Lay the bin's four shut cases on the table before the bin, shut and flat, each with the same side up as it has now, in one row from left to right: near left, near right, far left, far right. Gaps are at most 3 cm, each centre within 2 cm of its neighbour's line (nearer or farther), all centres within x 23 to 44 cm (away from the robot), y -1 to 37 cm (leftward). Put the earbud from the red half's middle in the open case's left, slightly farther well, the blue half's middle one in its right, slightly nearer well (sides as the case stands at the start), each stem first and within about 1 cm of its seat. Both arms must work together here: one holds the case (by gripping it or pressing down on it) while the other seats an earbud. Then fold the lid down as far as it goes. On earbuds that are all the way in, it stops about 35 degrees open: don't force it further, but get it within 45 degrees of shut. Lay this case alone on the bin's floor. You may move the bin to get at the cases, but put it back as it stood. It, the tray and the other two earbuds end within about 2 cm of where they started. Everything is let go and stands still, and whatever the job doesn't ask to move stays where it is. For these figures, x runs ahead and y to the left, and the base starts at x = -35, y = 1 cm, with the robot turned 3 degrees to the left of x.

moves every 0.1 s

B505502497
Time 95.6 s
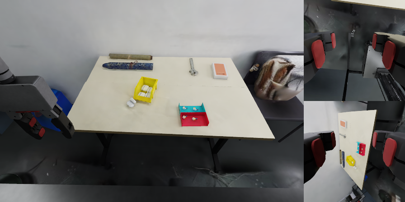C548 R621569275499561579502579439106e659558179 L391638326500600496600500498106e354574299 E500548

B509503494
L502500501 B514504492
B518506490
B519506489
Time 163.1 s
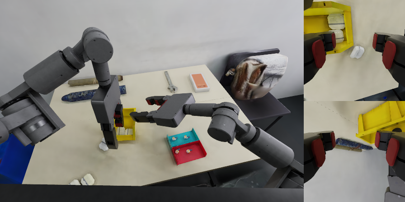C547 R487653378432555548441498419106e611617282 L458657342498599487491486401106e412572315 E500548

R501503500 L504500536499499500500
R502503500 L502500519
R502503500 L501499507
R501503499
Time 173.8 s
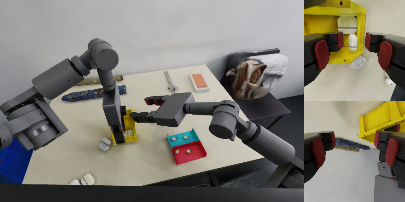C547 R486653377430555546444497417106e612616284 L462667344502599487513486402047e413577313 E500548

R502505500 L500503500500500500489
R502504499 L499504500500500501489
R502504499 L499504500500500500489
R502504499 L500502500500500500492
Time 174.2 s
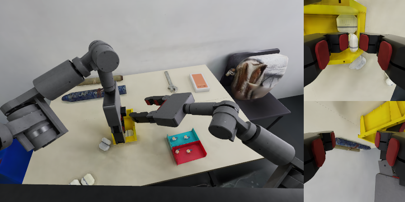C547 R486653377430555546444497417106e612616283 L462669344502599486513486402012e413578313 E500548

R502504500 L500502499500500500495
R502504500
R502504499
R501503499
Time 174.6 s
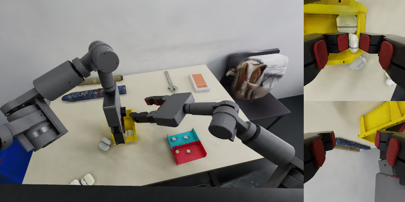C547 R486653377430555546444497417106e612616283 L462669344502599486514486402007e413578313 E500548

R502504499 L500501500499500500505
R502504499
R502504500
R502504500
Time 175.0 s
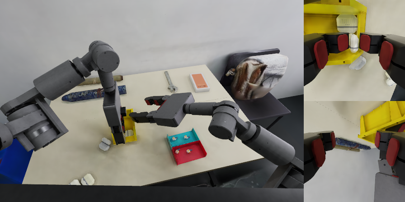C547 R486653377430555546444497417106e612616283 L462669344502599486513486402006e413577313 E500548

R502504499
R502504499
R502503499
R502504499
R502504499
R502504499
R502504500
R502504500
R502504499
R502504499 L500498501500500500490
R502504499 L500497501
R502503500 L500494500
R502504500 L500491500
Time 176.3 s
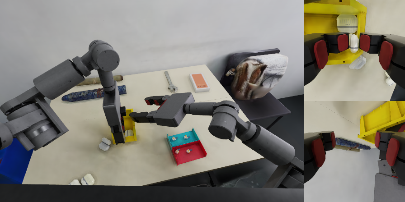C547 R486653377430555546444497417106e612616283 L462668344502599485513485402006e413577314 E500548

R502504499 L500486500
R502504499 L500484500
R502504499 L500478498
R502504500 L501474496
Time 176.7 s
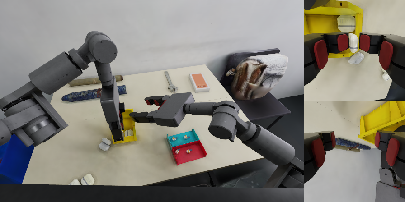C547 R486653377430555546444497417106e612616283 L461660343501599485514485402005e413573314 E500548

R502504499 L499474487498497499497
R502504499 L498476479495495498497
R502499500 L493487466489491496497
R502495500 L489497456485486493497
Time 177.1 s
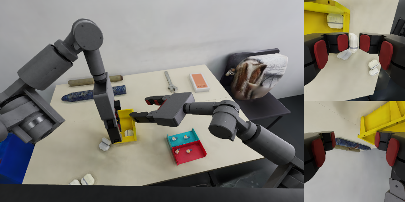C547 R487653377431556546444498417106e612615284 L461652333509597476523474406005e408574314 E500548

R502487501 L486505450482483492497
R501479503 L486508448480483491497
R502475513 L486508447479483491497
R503475521 L486508447480482491497e451538474
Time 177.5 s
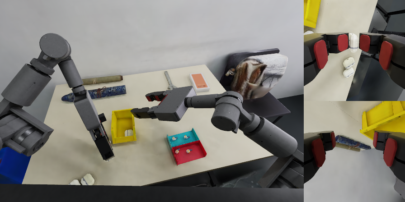C547 R488646380432557545445500417106e612611289 L455655311529584454539446426005e393590308 E500548

R503481520 L487511453482484493497e452534471
R503488516 L489513458484487493497
R501494508 L493518474490492496497
R500498502 L497522486495496498497
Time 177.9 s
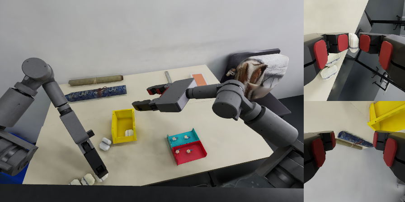C547 R489642386432557546444500417106e611607293 L451662297543572445545430444005e379602297 E500548

L499522495
L500520498
L500513499
L500507499
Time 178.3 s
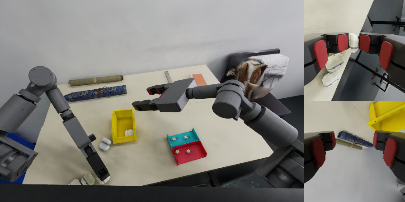C547 R489642386432557546445500417106e611607293 L451668296544571445545429445005e378605295 E500548

L500503500
hold
hold
hold
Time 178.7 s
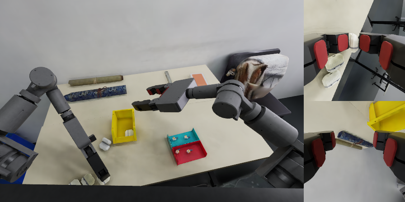C547 R489642386432557546445500417106e611607293 L451669296545571445545429445005e378605295 E500548

L499500500500500500540
L499500501500500500540
L499499502500500500540
L498499502500500500540
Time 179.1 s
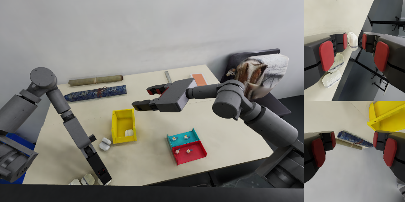C547 R489642386432557546445500417106e611607293 L451669296545570445545429446066e378605295 E500548

L497499503500500500540
L496499504500500500530
L495499506500499500519
L494498507500499501513
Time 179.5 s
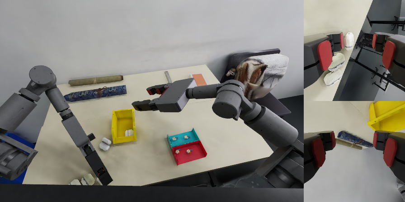C547 R489642386432557546445500417106e611607293 L450667297545570445544428445094e378603296 E500548

L493497508500500501510
L493496508500500500509
L492495509500499500507
L491495510500499501506
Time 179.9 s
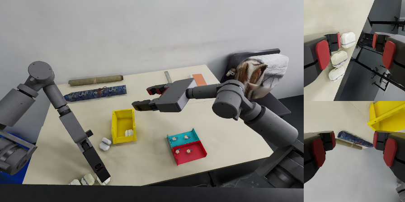C547 R489642386432557546445500417106e611607293 L447666301545570445544429446103e378600298 E500548

L491494510
L492493510
L493491509
L493488509
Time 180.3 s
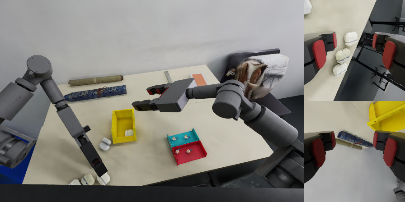C547 R489642386432557546445500417106e611607293 L443663305545571445546429446106e377596301 E500548

L495484506
L498482502
L499474503501501500500
L500465505502502501500e495476511
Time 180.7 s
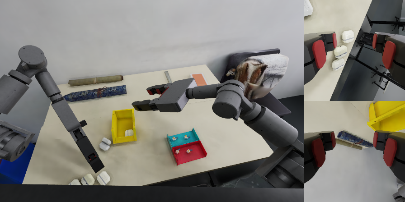C547 R489642386432557546445500417106e611607293 L442654306544571445545430445106e378591304 E500548

L502472516508507505500e505468518
L503482527514512508500
L506489535519515510500
L506493539522517512500
